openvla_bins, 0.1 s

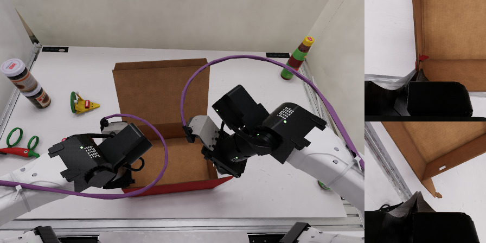R 94 121 565, -43 41 80, 40 -72 58, 0. L -160 152 603, -8 15 99, 99 -8 9, 5. Camera 702, 4 -51 -86

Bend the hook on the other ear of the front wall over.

134 128 130 127 135 141 0 128 128 128 128 128 128 0
